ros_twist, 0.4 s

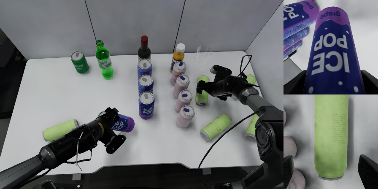R 409 -285 92, 38 11 -92, -24 -95 -22, 80. L 251 129 176, 53 -17 -83, -54 69 -49, 65. Camera -3 11 870, 46 -1 -89, -2 -100 0

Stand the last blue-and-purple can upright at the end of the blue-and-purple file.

right_twist: {linear: {x: 0.000, y: 0.000, z: 0.000}, angular: {x: 0.00, y: 0.00, z: 0.00}}
right_gripper: {position: 0.080}
left_twist: {linear: {x: -0.013, y: -0.141, z: 0.006}, angular: {x: 0.46, y: 0.06, z: -0.48}}
left_gripper: {position: 0.050}
